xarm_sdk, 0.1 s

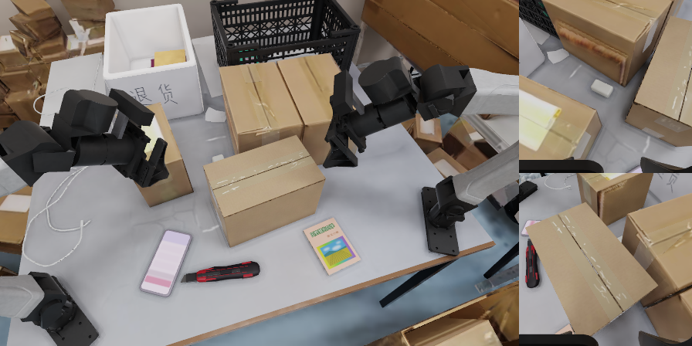R 141 -180 232, 31 67 -67, 91 -41 0, 74. L 199 211 231, 44 -58 -68, -81 -58 -3, 74. Camera -248 83 766, 56 -14 -81, -25 -97 0
right.set_servo_cartesian([140.9, -179.7, 231.5, 179.6, -47.8, 65.8])
right.set_gripper_position(850)
left.set_servo_cartesian([198.5, 211.2, 231.3, -177.8, -47.0, -56.1])
left.set_gripper_position(850)

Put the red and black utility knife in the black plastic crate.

right.set_servo_cartesian([135.8, -182.4, 231.0, 178.1, -47.1, 69.2])
left.set_servo_cartesian([186.7, 210.5, 224.7, -177.7, -46.2, -58.3])
left.set_gripper_position(792)
